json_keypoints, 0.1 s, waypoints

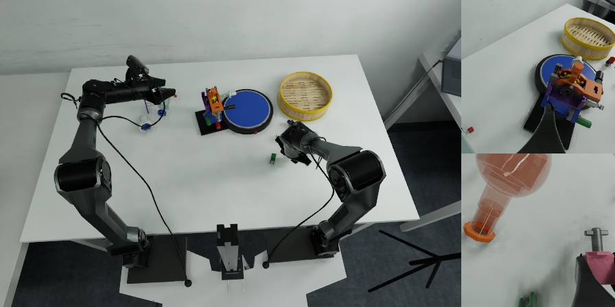R 291 -249 37, 17 -21 -96, -75 -67 1, 21. L 452 176 266, 47 -75 -46, -80 -58 13, 54. Camera -144 -4 924, 46 -1 -89, -6 -100 -1
{"right": {"points": [270.2, -223.6, 152.8, 306.2, -235.2, 37.0, 275.5, -262.6, 37.6]}, "left": {"points": [395.8, 266.2, 321.9, 422.0, 154.4, 271.0, 481.8, 197.5, 261.3]}}

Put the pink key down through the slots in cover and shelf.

{"right": {"points": [269.4, -223.7, 159.3, 300.6, -238.8, 43.7, 280.9, -256.7, 43.7]}, "left": {"points": [395.5, 266.0, 321.6, 421.3, 154.2, 270.2, 481.7, 197.7, 260.6]}}
